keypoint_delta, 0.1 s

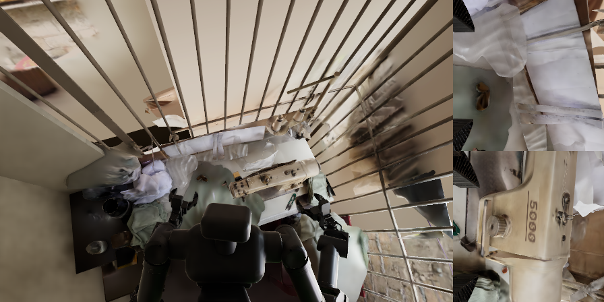R 477 1282 199, -24 62 75, 95 -2 32, 105. L -214 1274 234, 14 57 81, 98 1 -18, 105. Camera 1454, 1 94 35, 100 -1 0

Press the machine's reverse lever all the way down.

R493503502526500510481501491
